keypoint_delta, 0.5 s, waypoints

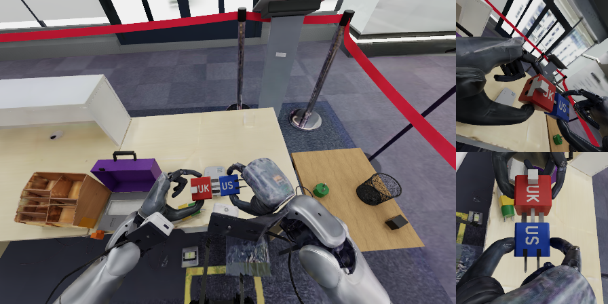R -3 367 165, -57 75 34, -11 -48 87, 44, tips 72 91 130, 62 146 131, 38 110 68, 21 117 74, -1 120 70. L -82 371 159, 95 21 23, 10 47 -88, 47, tips 54 -90 137, 45 -156 139, 17 -116 74, -1 -125 83, -22 -128 77. Camera 638, -3 82 58, 100 3 0

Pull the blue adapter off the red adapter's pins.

R509500501499495512502507490t500500500 L491500499498495511501507489t500501500i500500500m500500500
